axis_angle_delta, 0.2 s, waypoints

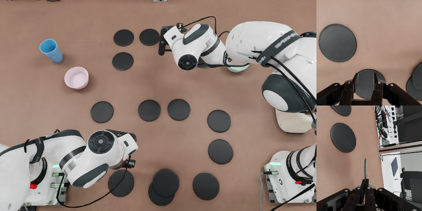R 642 -65 134, 84 6 -53, 54 -11 84, 5. L 16 186 77, -6 1 -100, -18 -98 0, 36. Camera -90 17 1032, 36 1 -93, -1 -100 -2

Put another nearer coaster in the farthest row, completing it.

right position: 2.2 1.1 -2.2; rotation: 0.66 0.44 0.61 3.2; gripper: 0.0
left position: 0.3 0.2 0.1; rotation: 0.30 -0.95 0.03 0.7; gripper: 3.6
